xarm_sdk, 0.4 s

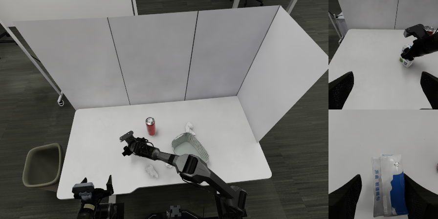R 339 198 82, 46 33 -82, 59 -81 1, 56. L 111 307 259, 87 0 -49, 2 -100 2, 100. Camera -107 19 1074, 57 -2 -82, -7 -100 -2
right.set_servo_cartesian([339.2, 198.4, 81.6, 179.2, -34.5, 36.7])
right.set_gripper_position(478)
left.set_servo_cartesian([110.8, 306.7, 259.5, 177.8, -60.4, 2.9])
left.set_gripper_position(850)

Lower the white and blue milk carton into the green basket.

right.set_servo_cartesian([341.8, 194.4, 81.5, 179.2, -34.4, 36.1])
right.set_gripper_position(0)
